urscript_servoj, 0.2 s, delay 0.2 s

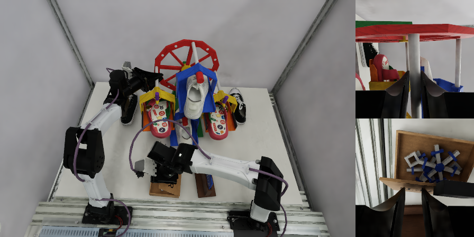R joints 69 104 88 -53 -9 -25, 126 66 126, -3 39 -92, 100 10 1, 24. L joints -7 107 80 25 36 -87, 516 120 318, 74 -68 0, -3 -3 100, 14. Camera -127 33 931, 57 0 -82, 3 -100 3
servoj([1.1989, 1.8103, 1.5294, -0.9260, -0.1633, -0.4280]) # right
rq_move(185) # right
servoj([-0.1299, 1.8600, 1.4022, 0.4368, 0.6246, -1.5126]) # left
rq_move(215) # left

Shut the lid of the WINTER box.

servoj([1.2297, 1.9388, 1.5627, -0.8152, -0.1740, -0.3893]) # right
rq_move(183) # right
servoj([-0.1376, 1.8889, 1.3980, 0.3808, 0.6416, -1.4544]) # left
rq_move(255) # left
